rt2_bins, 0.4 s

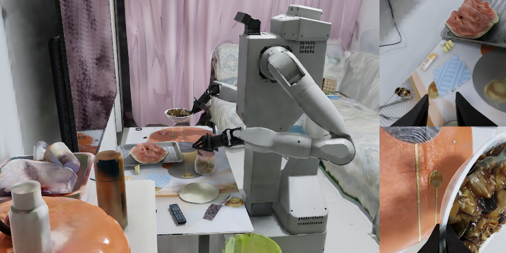R 329 -437 156, 65 0 -76, 76 0 65, 6. L 388 178 192, 82 -44 -37, -57 -61 -54, 30. Camera 617 1789 887, -11 -93 -34, -99 12 0

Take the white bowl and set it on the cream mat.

0 128 167 150 129 127 158 255 112 113 143 151 123 102 186
